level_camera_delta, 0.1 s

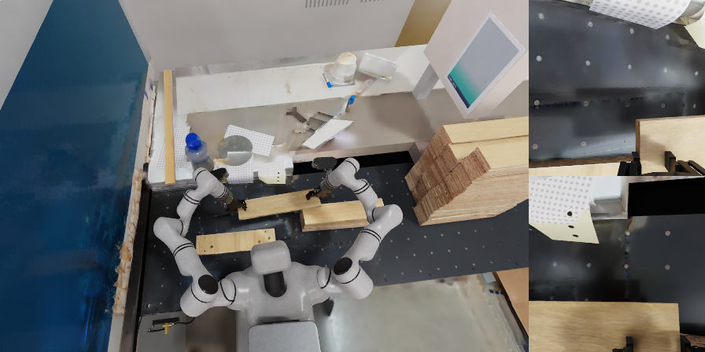R 202 1126 513, -21 97 11, 97 19 18, 52. L -133 1130 458, 28 96 3, 94 -28 17, 33. Camera 1288, -2 87 49, 100 2 0

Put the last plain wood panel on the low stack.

R531498493499501502497 L546496502502503497498
